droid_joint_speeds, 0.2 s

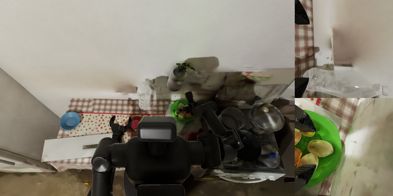R joints -15 -41 23 -100 -55 60 -16, 475 -267 89, 48 14 -87, 28 -96 0, 72. L joints 38 10 0 -116 7 -1 -3, 375 220 178, 95 -14 -27, -14 -99 1, 105. Camera -155 39 1399, 49 -1 -87, -2 -100 -1

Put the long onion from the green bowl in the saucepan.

[-0.36, 0.14, 0.20, 0.32, 0.10, 0.25, 0.11, 0.32, 0.00, 0.00, 0.00, 0.00, 0.00, 0.00, 0.00, 0.00]
